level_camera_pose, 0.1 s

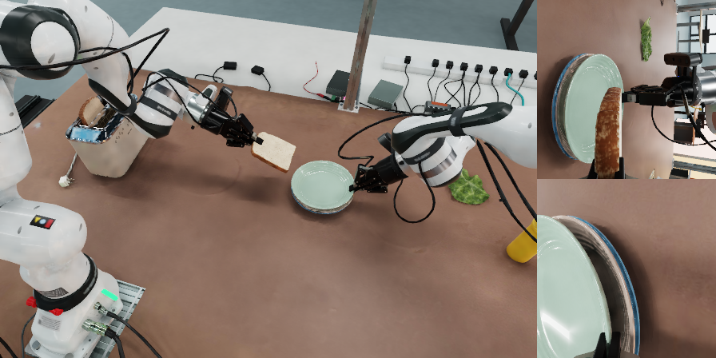R 253 836 660, -62 78 13, 76 63 -17, 5. L -40 718 743, 88 39 -27, 37 -92 -12, 13. Camera 894, -1 77 64, 100 1 0
R563709415438578513576563483005 L490679436588539473537408488013

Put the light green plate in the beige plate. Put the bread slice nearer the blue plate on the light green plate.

R564709415438578513576563483000 L491681437588538473537408488000
